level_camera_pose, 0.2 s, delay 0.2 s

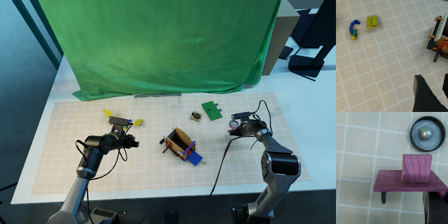R 356 969 517, -2 93 37, 99 -5 16, 4. L -176 779 393, 26 82 51, 95 -11 -31, 26. Camera 1027, -2 83 56, 100 2 0
R589742379498593537599495516004 L456695348526582551595489469026

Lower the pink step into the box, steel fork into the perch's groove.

R582734385501585553596484524000 L471695351546575547585478453026
